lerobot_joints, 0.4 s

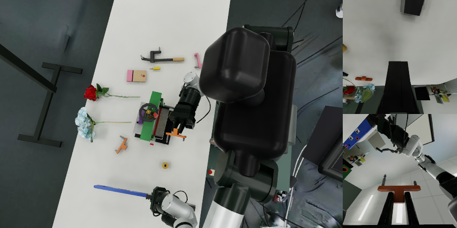R joints -17 -32 47 -106 -148 34 -11, 204 84 314, 17 96 22, -88 4 48, 20. L joints -28 87 -75 -111 167 -33 -22, 247 400 99, 48 4 -88, -5 100 2, 22. Camera 198 234 1250, 5 -22 -97, -98 -22 0
{"right_j1.pos": -16.9, "right_j2.pos": -32.1, "right_j3.pos": 46.7, "right_j4.pos": -105.6, "right_j5.pos": -148.4, "right_j6.pos": 34.2, "right_j7.pos": -11.5, "right_grip.pos": 23, "left_j1.pos": -28.1, "left_j2.pos": 86.8, "left_j3.pos": -75.2, "left_j4.pos": -111.2, "left_j5.pos": 166.6, "left_j6.pos": -33.4, "left_j7.pos": -21.7, "left_grip.pos": 25}

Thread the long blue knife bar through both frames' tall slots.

{"right_j1.pos": -7.9, "right_j2.pos": -29.8, "right_j3.pos": 46.0, "right_j4.pos": -103.6, "right_j5.pos": -157.7, "right_j6.pos": 29.0, "right_j7.pos": -3.2, "right_grip.pos": 0, "left_j1.pos": -36.7, "left_j2.pos": 95.9, "left_j3.pos": -79.4, "left_j4.pos": -103.7, "left_j5.pos": 161.7, "left_j6.pos": -6.1, "left_j7.pos": -7.6, "left_grip.pos": 0}
